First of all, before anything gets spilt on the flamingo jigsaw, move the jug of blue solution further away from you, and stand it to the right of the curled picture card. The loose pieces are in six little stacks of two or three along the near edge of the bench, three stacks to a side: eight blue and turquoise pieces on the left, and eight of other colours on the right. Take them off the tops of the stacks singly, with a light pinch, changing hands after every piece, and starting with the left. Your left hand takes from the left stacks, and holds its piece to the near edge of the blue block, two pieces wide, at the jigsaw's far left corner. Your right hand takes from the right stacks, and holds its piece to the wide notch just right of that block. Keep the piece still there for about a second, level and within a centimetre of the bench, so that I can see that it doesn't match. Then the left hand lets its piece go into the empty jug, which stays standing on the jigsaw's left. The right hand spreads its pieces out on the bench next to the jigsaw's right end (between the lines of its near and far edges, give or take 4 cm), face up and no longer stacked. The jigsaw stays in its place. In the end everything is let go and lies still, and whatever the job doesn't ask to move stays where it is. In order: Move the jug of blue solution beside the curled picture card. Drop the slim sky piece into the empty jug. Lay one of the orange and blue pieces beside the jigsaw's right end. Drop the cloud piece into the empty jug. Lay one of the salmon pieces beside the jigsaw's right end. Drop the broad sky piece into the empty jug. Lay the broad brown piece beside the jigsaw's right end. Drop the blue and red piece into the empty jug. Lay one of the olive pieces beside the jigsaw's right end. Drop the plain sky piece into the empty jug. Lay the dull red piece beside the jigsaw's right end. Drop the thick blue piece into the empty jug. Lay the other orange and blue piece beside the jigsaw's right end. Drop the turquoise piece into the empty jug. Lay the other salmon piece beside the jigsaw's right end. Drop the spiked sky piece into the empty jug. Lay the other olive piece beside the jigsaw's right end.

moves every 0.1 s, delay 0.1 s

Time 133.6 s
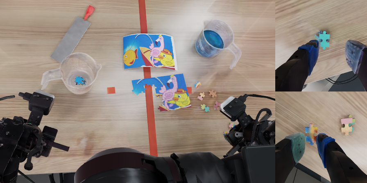C569 R592705294486598516575500567012e634619261 L473703289508598521596498471028e462619237

L497503496
L499501497
hold
hold
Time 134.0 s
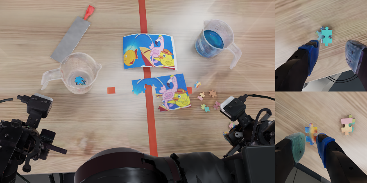C569 R592705294486598516575500567012e634619261 L472704288507598520596499471028e462619236

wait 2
R492500506 L497507498
R483501511 L496514497
R471501519 L496516497
R466500524 L501514502501501499500
